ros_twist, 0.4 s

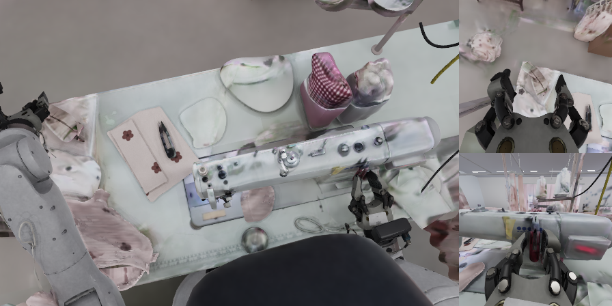R 262 -293 179, 95 5 30, 5 -100 0, 29. L 578 412 201, 74 20 -64, 26 -97 0, 84. Camera 211 25 1006, 20 -4 -98, -22 -98 0

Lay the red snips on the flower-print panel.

right_twist: {linear: {x: -0.022, y: 0.003, z: 0.001}, angular: {x: 0.00, y: 0.04, z: 0.03}}
right_gripper: {position: 0.000}
left_twist: {linear: {x: 0.000, y: 0.000, z: 0.000}, angular: {x: 0.00, y: 0.00, z: 0.00}}
left_gripper: {position: 0.085}
